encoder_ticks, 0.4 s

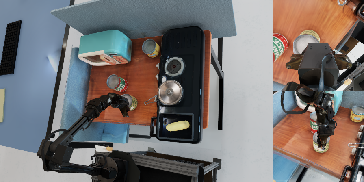R joints -6 9 35 3 45 51, 255 -22 60, 0 0 -100, -86 -52 0, 18. Camera 160 -499 892, 17 46 -87, 11 -89 -45
1983,2153,2451,2083,2563,2626,18

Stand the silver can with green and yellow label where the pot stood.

2002,2017,2411,2074,2733,2652,20
